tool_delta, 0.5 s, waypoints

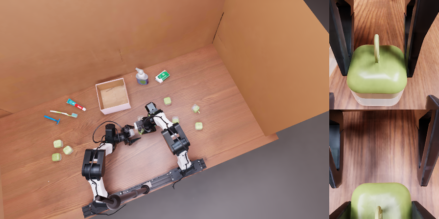R -142 1386 297, -59 77 -24, -37 1 93, 46. L -179 1402 280, 85 40 33, 36 1 -93, 73. Camera 1429, 0 95 30, 100 0 0

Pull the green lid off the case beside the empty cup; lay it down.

R499498502501500502496 L491500520500498496501
